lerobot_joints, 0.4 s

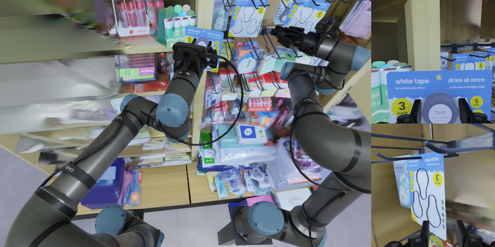R joints -107 -107 -87 7 155 -2, 635 -371 1145, 68 73 -3, 73 -68 -7, 35. L joints -118 -79 -108 4 100 -1, 465 -58 1209, 95 -32 -2, -32 -95 0, 47. Camera -120 8 1615, 55 -1 -83, -2 -100 -1
{"right_j1.pos": -106.9, "right_j2.pos": -107.1, "right_j3.pos": -86.6, "right_j4.pos": 7.0, "right_j5.pos": 155.0, "right_j6.pos": -2.3, "right_grip.pos": 40, "left_j1.pos": -118.3, "left_j2.pos": -78.6, "left_j3.pos": -107.6, "left_j4.pos": 4.0, "left_j5.pos": 100.1, "left_j6.pos": -0.7, "left_grip.pos": 54}

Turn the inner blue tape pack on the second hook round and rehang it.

{"right_j1.pos": -106.9, "right_j2.pos": -107.1, "right_j3.pos": -86.5, "right_j4.pos": 6.9, "right_j5.pos": 155.1, "right_j6.pos": -2.3, "right_grip.pos": 39, "left_j1.pos": -80.2, "left_j2.pos": -62.3, "left_j3.pos": -118.9, "left_j4.pos": -0.5, "left_j5.pos": 56.0, "left_j6.pos": 0.5, "left_grip.pos": 8}
